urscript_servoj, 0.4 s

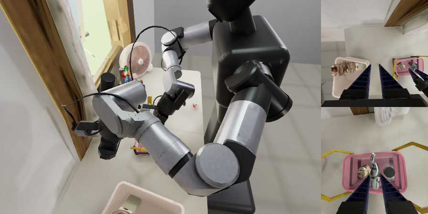R joints -77 -20 88 -106 -34 78 20, 325 76 78, 49 17 -86, 8 -98 -15, 32. L joints -46 77 -24 -107 75 89 52, 426 325 252, 32 0 -95, -1 -100 0, 26. Camera 215 637 828, 8 -70 -71, -99 -12 1
servoj([-1.3437, -0.3460, 1.5337, -1.8483, -0.5860, 1.3635, 0.3543]) # right
rq_move(177) # right
servoj([-0.8110, 1.3399, -0.4258, -1.8665, 1.3067, 1.5506, 0.9117]) # left
rq_move(191) # left

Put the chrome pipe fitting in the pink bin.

servoj([-1.3132, -0.3300, 1.5626, -1.8013, -0.5499, 1.3268, 0.3541]) # right
rq_move(255) # right
rq_move(188) # left
